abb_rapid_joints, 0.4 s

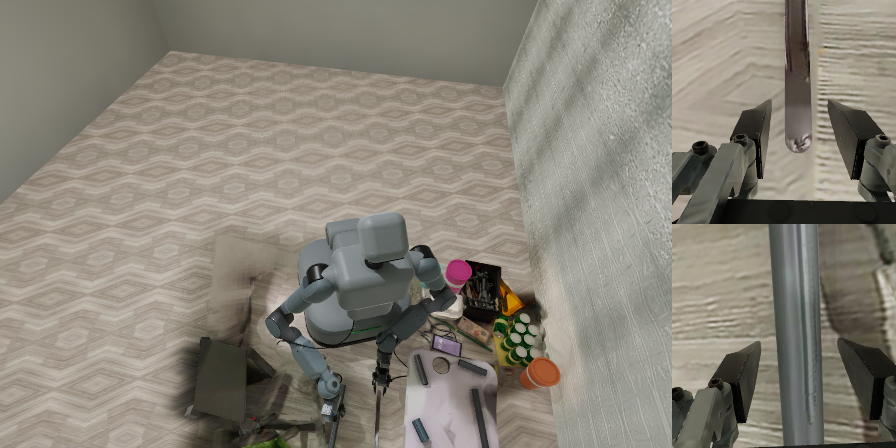R joints -64 58 -4 87 92 -26 48, 352 -220 22, 24 7 -97, -43 -89 -17, 52. L joints 59 -63 43 -85 -48 7 -41, 306 9 24, 60 -22 -77, -34 -94 0, 38. Camera 649 -289 1915, -61 13 -78, 21 98 0
T_ROB_R: MoveAbsJ [-63.8,57.7,-4.2,86.6,92.4,-25.8,47.7], vmax, fine, tool0;
T_ROB_R: g_MoveTo 52.5;
T_ROB_L: MoveAbsJ [58.8,-62.5,43.2,-85.4,-47.5,7.5,-41.3], vmax, fine, tool0;
T_ROB_L: g_MoveTo 37.6;

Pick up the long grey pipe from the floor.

T_ROB_R: MoveAbsJ [-63.8,57.8,-4.3,86.6,92.3,-25.7,47.7], vmax, fine, tool0;
T_ROB_R: g_MoveTo 52.0;
T_ROB_L: MoveAbsJ [58.6,-63.0,43.5,-83.9,-47.4,6.8,-40.7], vmax, fine, tool0;
T_ROB_L: g_MoveTo 36.8;
